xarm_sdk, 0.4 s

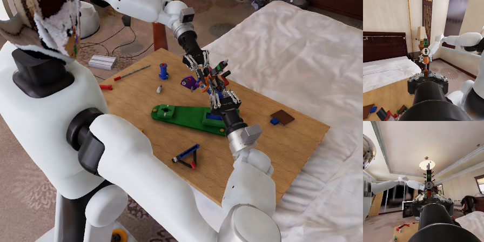R 405 -173 464, 40 84 36, 91 -41 -4, 20. L 420 -142 424, -39 -84 -37, -91 41 2, 15. Camera -198 -616 1003, 52 49 -70, 69 -72 0
right.set_servo_cartesian([404.9, -173.2, 463.7, -6.6, -68.5, -108.2])
right.set_gripper_position(168)
left.set_servo_cartesian([419.5, -142.0, 423.6, 176.3, -68.5, -110.9])
left.set_gripper_position(123)

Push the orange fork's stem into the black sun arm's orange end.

right.set_servo_cartesian([405.3, -173.9, 464.9, -6.4, -68.5, -108.4])
right.set_gripper_position(0)
left.set_servo_cartesian([414.0, -149.6, 430.8, 176.2, -69.6, -110.9])
left.set_gripper_position(0)
